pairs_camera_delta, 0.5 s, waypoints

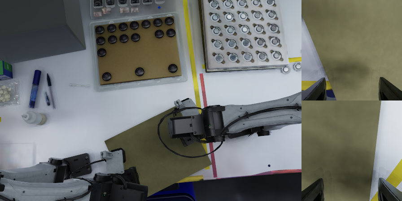R 131 106 830, -10 24 97, 89 -41 20, 60. L -76 255 809, 20 12 97, 94 -30 -15, 59. Camera 870, -3 -17 -99

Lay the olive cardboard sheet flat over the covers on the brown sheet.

R: position x=+1 y=+4 z=+15 rotation rx=+0.1 ry=+0.4 rz=+0.1 grip=-1 | L: position x=-5 y=+2 z=+19 rotation rx=+0.0 ry=-1.5 rz=+0.3 grip=+1
